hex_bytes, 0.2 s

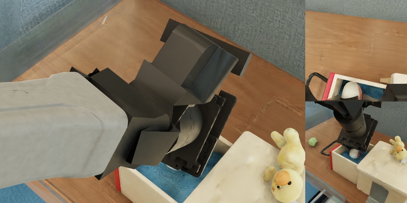R 34 525 328, 29 75 59, 87 6 -49, 43. Camera 593, 0 79 61, 100 0 0

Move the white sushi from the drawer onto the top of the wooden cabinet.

7F88008038008008006C0
